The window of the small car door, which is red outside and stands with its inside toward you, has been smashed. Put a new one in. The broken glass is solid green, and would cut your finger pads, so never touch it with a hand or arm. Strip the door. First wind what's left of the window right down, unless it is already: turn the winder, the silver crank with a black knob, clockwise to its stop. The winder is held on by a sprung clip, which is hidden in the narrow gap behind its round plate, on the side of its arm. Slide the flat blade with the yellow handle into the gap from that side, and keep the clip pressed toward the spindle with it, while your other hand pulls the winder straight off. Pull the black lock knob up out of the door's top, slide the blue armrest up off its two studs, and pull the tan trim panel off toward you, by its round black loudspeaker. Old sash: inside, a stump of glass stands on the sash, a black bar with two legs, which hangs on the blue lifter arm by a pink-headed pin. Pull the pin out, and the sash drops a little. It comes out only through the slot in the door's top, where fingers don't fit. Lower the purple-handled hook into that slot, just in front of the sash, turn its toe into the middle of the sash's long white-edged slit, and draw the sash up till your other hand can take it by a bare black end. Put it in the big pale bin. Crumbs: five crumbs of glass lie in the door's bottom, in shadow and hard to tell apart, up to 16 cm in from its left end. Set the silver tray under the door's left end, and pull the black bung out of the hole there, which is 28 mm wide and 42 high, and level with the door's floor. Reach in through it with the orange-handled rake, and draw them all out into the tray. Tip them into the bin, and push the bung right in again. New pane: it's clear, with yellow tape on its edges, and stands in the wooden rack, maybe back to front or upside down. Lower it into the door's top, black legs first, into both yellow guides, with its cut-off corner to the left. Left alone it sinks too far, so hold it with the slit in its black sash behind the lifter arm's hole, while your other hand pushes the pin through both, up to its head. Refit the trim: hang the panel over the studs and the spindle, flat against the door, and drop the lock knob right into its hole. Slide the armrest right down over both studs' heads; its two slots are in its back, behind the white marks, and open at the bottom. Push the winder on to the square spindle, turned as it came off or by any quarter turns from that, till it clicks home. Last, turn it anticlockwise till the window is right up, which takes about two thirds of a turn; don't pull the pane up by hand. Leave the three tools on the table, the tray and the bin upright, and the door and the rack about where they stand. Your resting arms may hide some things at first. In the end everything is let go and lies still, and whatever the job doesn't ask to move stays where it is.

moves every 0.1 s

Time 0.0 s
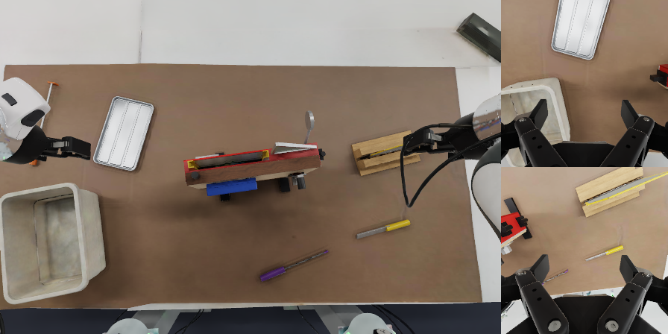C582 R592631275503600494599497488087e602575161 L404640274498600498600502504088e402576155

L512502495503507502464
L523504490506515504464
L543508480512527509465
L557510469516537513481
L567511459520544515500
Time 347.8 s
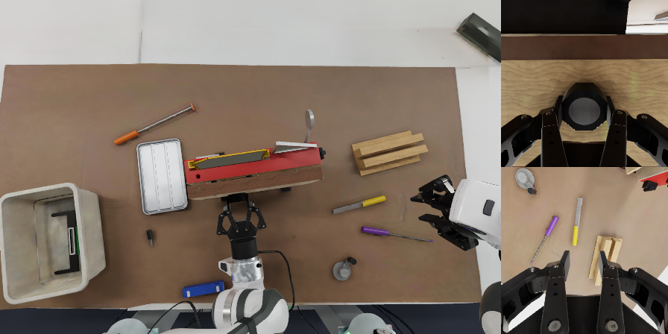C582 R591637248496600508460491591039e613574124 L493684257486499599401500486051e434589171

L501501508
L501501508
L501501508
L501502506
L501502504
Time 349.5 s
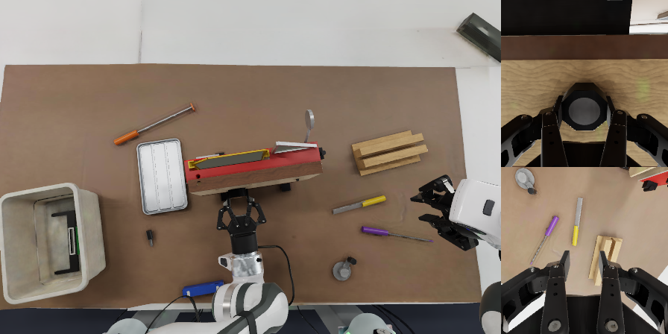C582 R591637248496600508460491591039e613574124 L493685260486499599401499486051e434589172

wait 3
L499499501
L499499504
L498499506
L498499508501500500490
L499500509
L499500509
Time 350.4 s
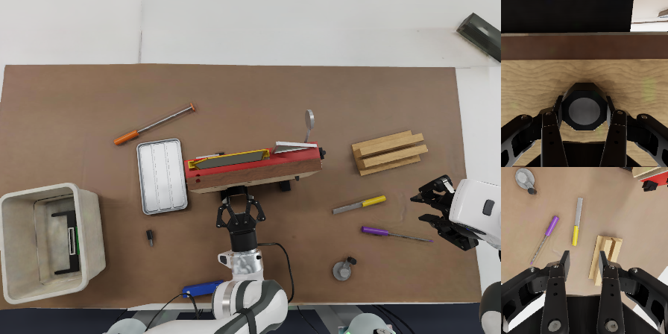C582 R591637248496600508460491591039e613574124 L492684262485498599401499485051e434589172

L499501509
L499501509
L499502510500500500490
L499502510
L500502508
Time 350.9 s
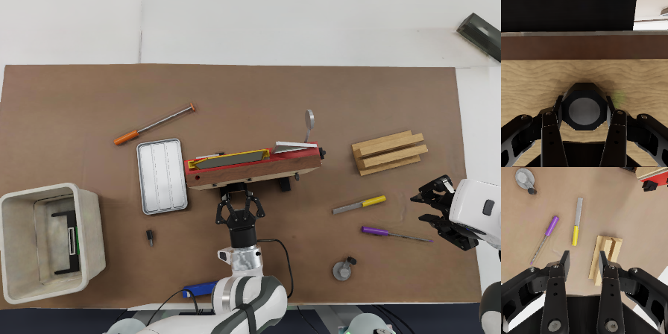C582 R591637248496600508460491591039e613574124 L492684264485497599401499485051e434590173

L500502506
L500501505
L499501504
L499501504
L499501504
L499501504
L499500504
L499500503
L499500503
L499500503
L499500503
L499500503
L499500503
L499500503500500500528
L499500503500500500528
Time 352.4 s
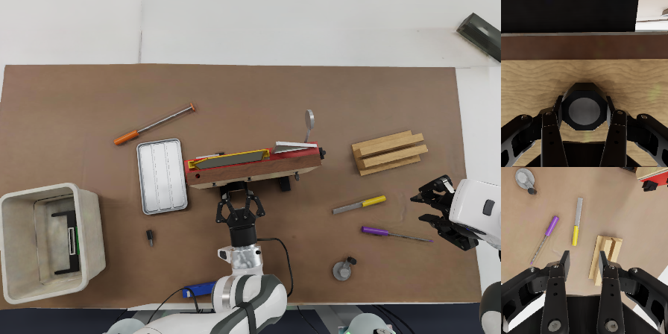C582 R591637248496600508460491591039e613574124 L492684265485497599401499485054e434590174

L499500503500500500528
L499502502500500500522
L500505497499501501509
L501507494
L500507494
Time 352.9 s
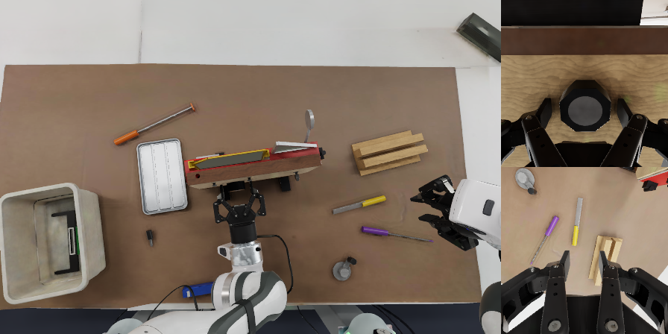C582 R591637248496600508460491591039e613574124 L492683267485497599401499485080e434590174

L500506494
L499505495
L500503495
L500501496
L501499497
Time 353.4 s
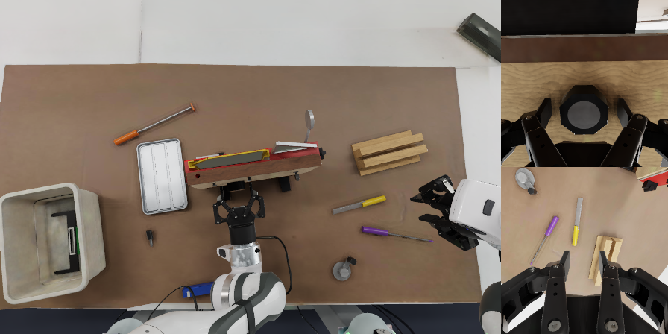C582 R591637248496600508460491591039e613574124 L492685266486498599401498486080e434590174

L502498490
L502498484
L502498476500499499500
L501497470
L495489461497497498464
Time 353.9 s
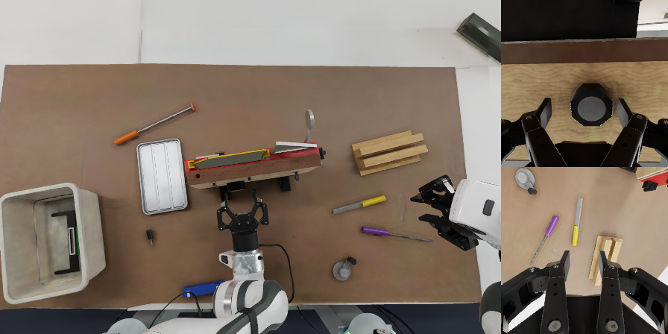C582 R591637248496600508460491591039e613574124 L495686260488499599401497488079e434589171

L490481454494496497464
L471467459483496496464
L470466471483497496481
L456457479476498496500
L458462486481498497500
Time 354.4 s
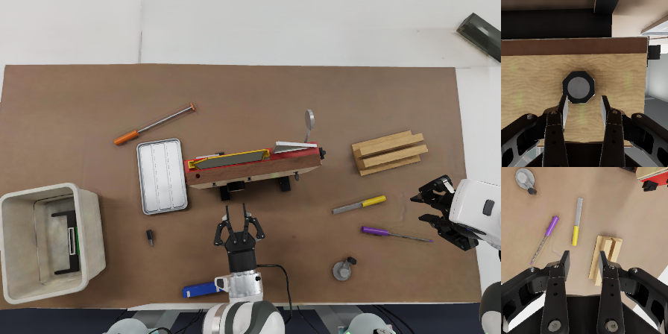C582 R591637248496600508460491591039e613574124 L491681249486520597401498487043e424580156

L442482482475498496500
L429501477469498495500
L417520473463497494500
L413524472462497493500
L414525471463497492500
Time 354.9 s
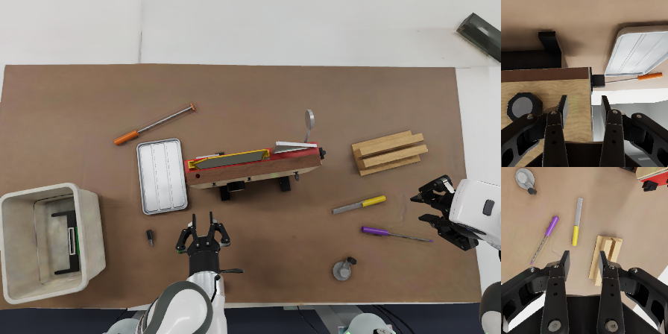C582 R591637248496600508460491591039e613574124 L466685242487561578401496486043e405574132

L419527470463497492500
L422529469463498492500
L426531469462498491500
L432531468463499491500
L436530468463499490500
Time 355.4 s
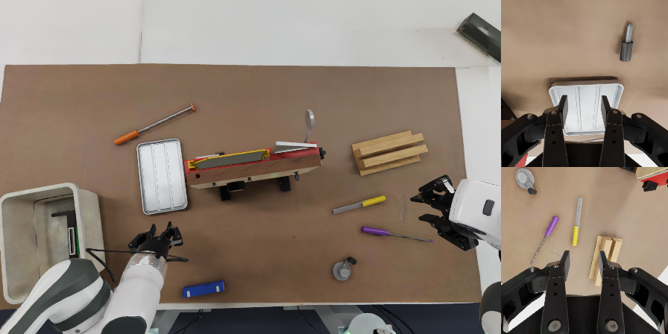C582 R591637248496600508460491591039e613574124 L438696234490589544401496485043e391575125

L448525471469499492500
L461517476475499493500
L482507483485499495500
L496500490492499496500
L504495496497498497500
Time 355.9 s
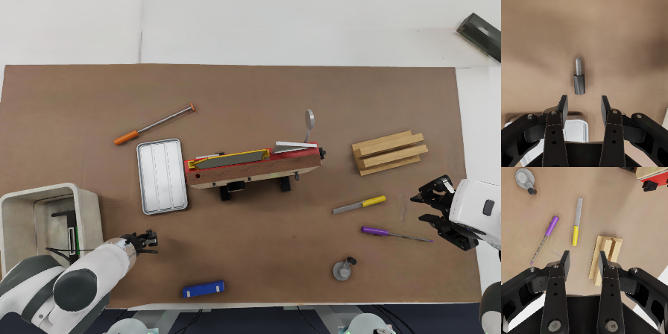C582 R591637248496600508460491591039e613574124 L421705226495599516401497486043e381577127

L506493498498498498500
L505493498498498498500
L504493499498498498500
L504493500
L502494500
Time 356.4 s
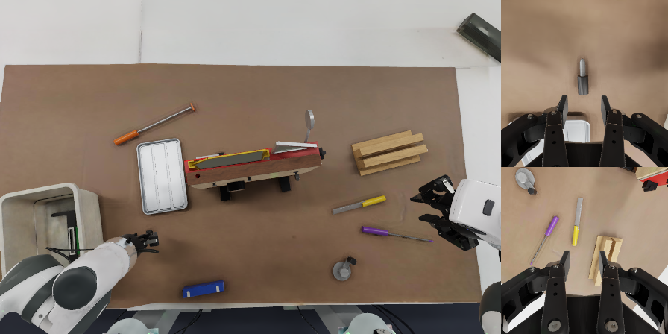C582 R591637248496600508460491591039e613574124 L423704226496599514401498485043e380577127

L501496500
L500498499
hold
hold
hold
